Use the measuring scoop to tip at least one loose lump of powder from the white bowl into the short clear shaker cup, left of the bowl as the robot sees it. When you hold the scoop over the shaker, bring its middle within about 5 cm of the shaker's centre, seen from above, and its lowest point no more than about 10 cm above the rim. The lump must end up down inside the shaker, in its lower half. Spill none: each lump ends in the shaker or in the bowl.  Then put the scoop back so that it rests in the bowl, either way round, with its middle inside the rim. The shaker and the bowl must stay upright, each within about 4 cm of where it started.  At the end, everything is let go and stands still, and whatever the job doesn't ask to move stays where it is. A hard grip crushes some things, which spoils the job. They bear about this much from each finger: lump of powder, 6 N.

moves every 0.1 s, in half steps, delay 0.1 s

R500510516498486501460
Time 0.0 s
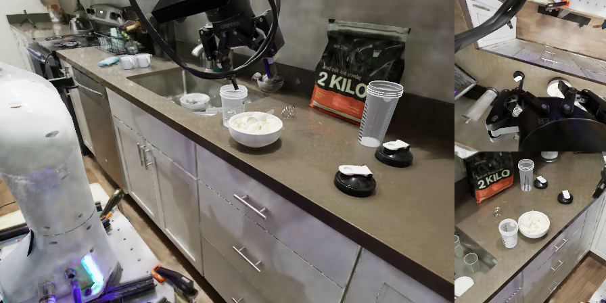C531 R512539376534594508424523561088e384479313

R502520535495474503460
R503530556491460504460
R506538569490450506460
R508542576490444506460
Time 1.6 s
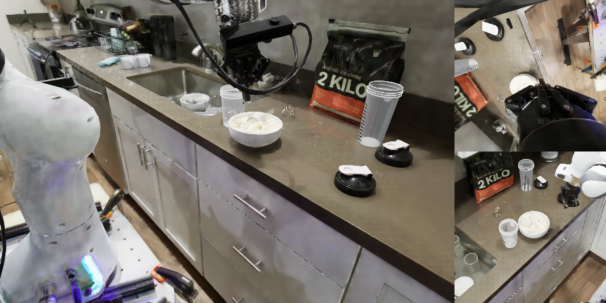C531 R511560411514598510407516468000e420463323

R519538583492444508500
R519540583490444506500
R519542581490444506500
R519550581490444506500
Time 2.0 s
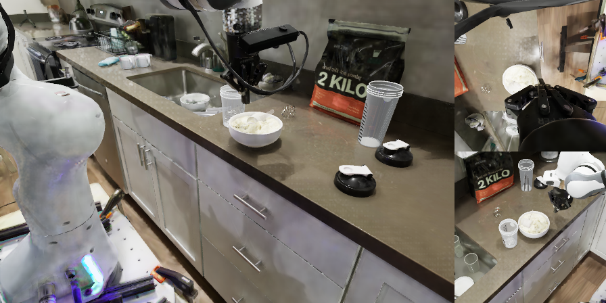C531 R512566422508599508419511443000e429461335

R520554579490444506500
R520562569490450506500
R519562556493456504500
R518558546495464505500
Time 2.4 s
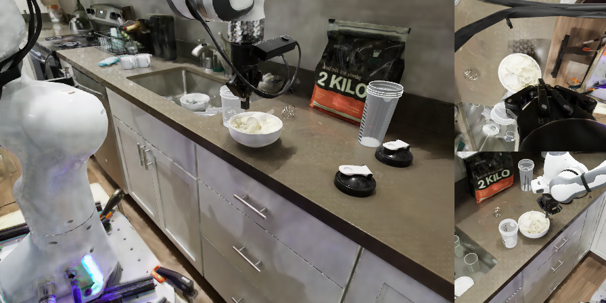C531 R512574431503600504436505423000e435461348

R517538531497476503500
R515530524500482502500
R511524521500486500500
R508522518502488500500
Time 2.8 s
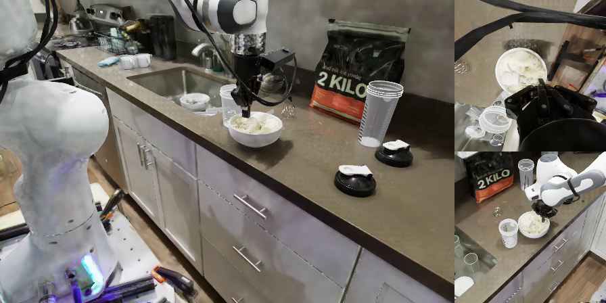C531 R513581434501600500447501415000e438462358

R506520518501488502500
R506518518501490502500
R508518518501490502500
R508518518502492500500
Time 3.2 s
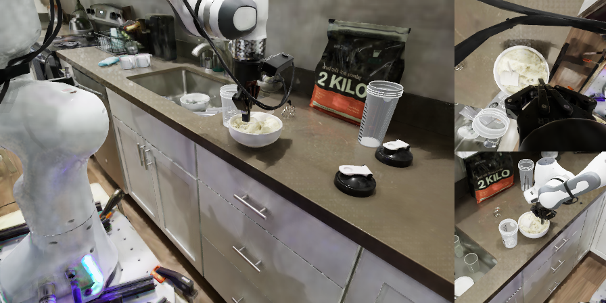C531 R513585435501600499451499413000e439463361

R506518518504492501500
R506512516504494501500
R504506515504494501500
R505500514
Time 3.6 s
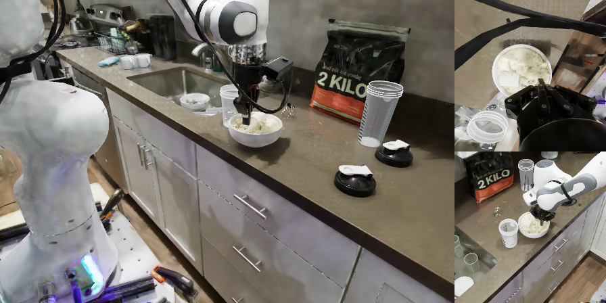C531 R514588436500600498454499411000e440464363

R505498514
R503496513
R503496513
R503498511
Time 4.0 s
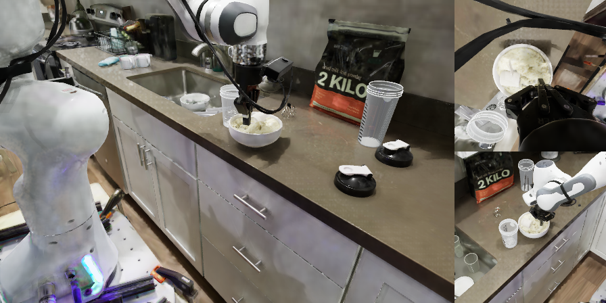C531 R514588436500600499455499411000e440464364

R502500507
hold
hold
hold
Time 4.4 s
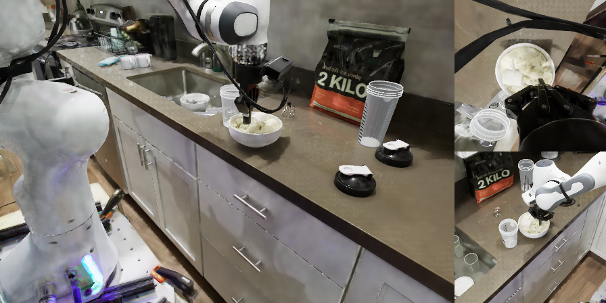C531 R514587437500600500455500411000e440464364

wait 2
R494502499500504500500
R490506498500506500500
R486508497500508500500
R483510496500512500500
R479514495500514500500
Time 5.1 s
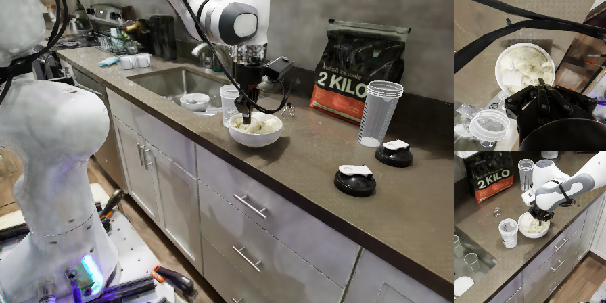C531 R514588438500600500455500411000e440464365

R477514492500514500500
R479518493500512500500
R481520493500510500500
R483518494500508500500
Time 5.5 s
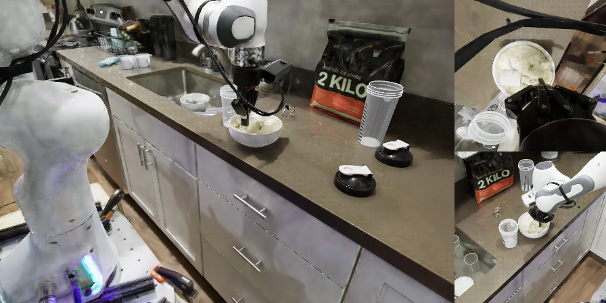C531 R513589438500600500451500413000e440464365

R485518494500508500500
R487520495500506500500
R487516495500506500500
R489518495
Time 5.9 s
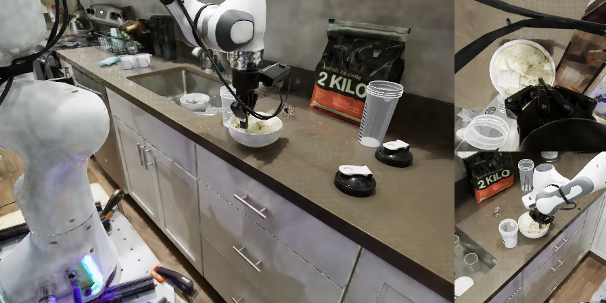C531 R512592437500600500450500413000e440464366

R489518495
R489520495
R487520495
R487520495
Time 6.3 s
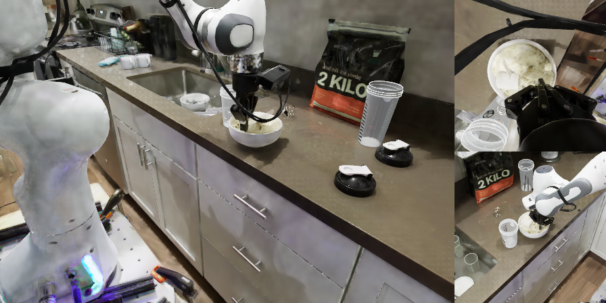C531 R512594437500600500449500414000e441465367

R486518497
R486518497
R488516497
R486518497
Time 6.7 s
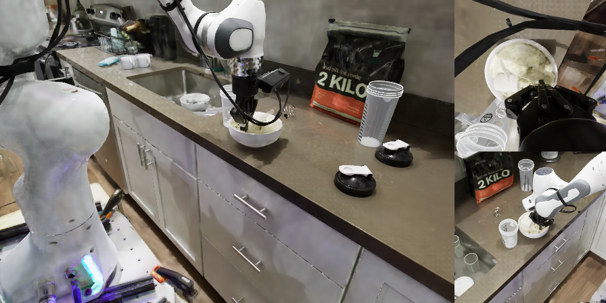C531 R512595437500600499449500414000e441465368

R486520497
R500500500
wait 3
R497500503
R496498507
R498498510
R497498512
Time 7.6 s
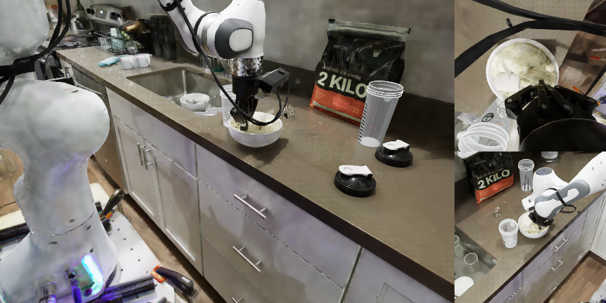C531 R512595438500600500448500414000e441465369

R500500510
R500500510
R503500511
R503500513
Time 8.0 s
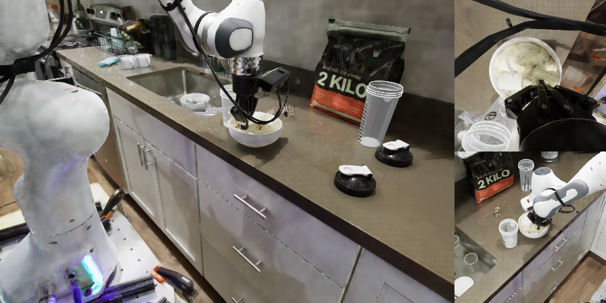C531 R513595440501600501449501414000e441466370

R505500514
R505500514
R505502512
R505500512
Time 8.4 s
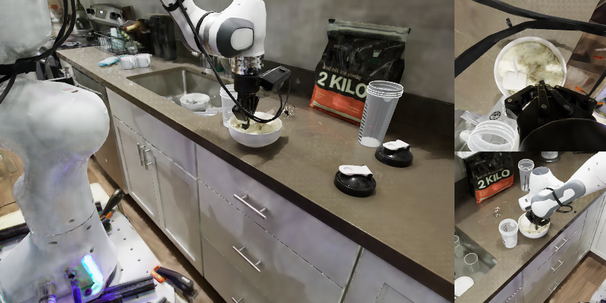C531 R514595442501600501448502414000e442466371

R506500510
R504500509
R504500509
R504500509
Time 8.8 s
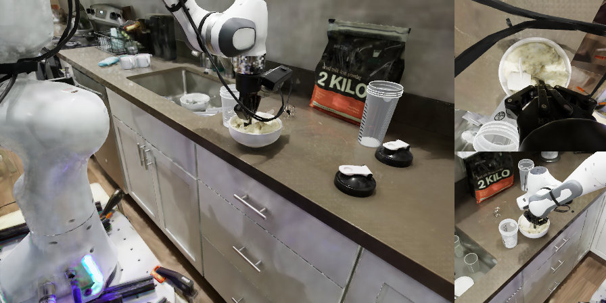C531 R516595444502600501448502415000e442467373

R504500509
R505500512
R505500512
R505500512
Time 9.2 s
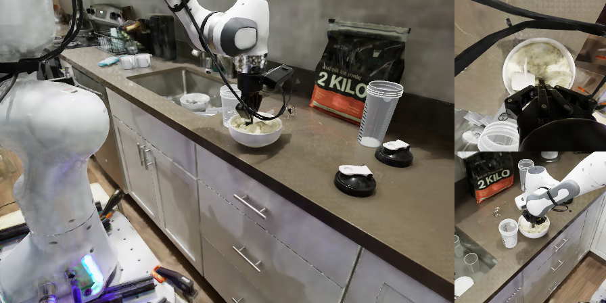C531 R517595446502600501448502415000e443468375

R502500507
hold
R496500499
R495500497
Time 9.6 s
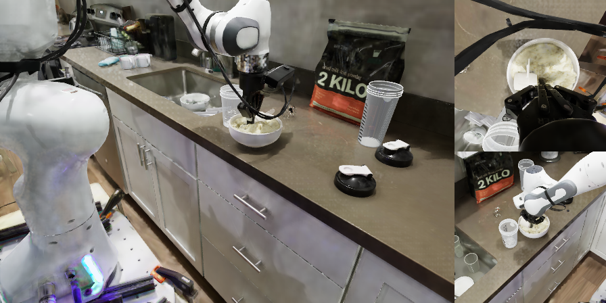C531 R518595448502600501448501415000e443469377

R495498497
R497498497
hold
hold
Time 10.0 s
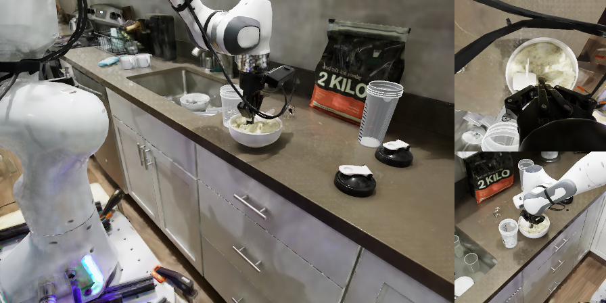C531 R518595447500600500448500415000e444469377

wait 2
R497488497
R496476493
R496452491
R497432489
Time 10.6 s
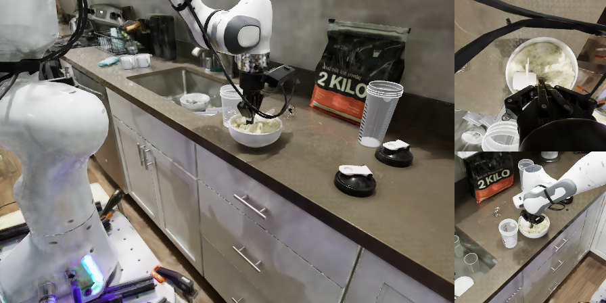C531 R517595447500600500448499415000e444469377

R508420494
R519418498
R535434507
R548452516
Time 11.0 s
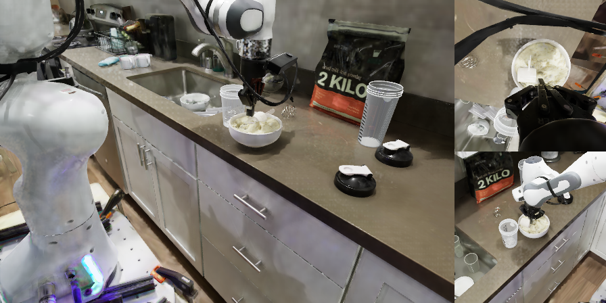C531 R518585449498600502448500414000e443467373

R553476509495500495532
R554496505495500495532
R551518494495500497530
R542528488495500497521
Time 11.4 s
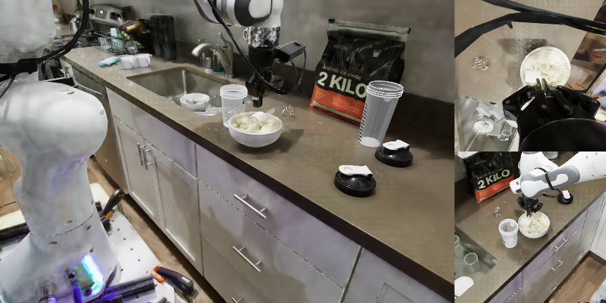C531 R524579451499600502448501415015e444468374

R534530488496500499513
R524522494
R521518497
R519516498
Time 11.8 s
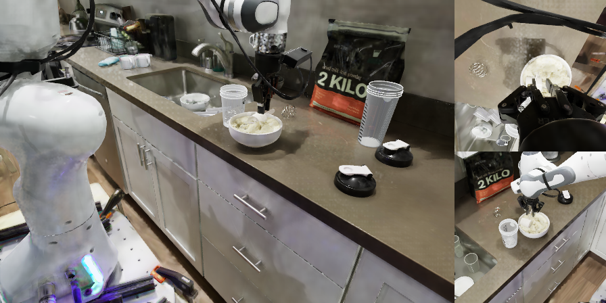C531 R528583448499600500448499415032e446469376

R519516498
R519518496
R521518497
R521516499
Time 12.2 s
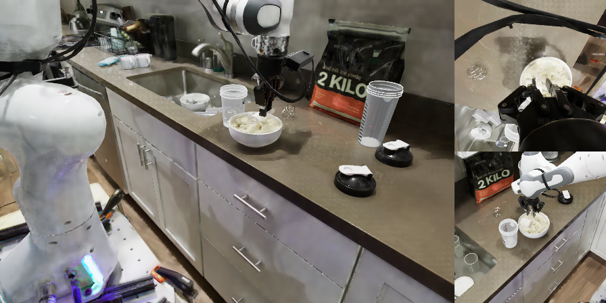C531 R529585447498600499448498415032e447470377

R518512502
R516508504
R513506505501500494500
R513504507501500494500
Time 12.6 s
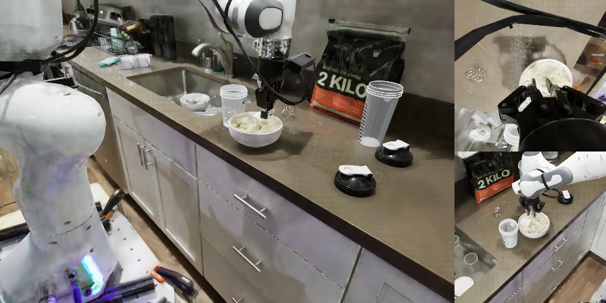C531 R530586447498600499448498415032e448471378

R509504504
R506504501
hold
hold
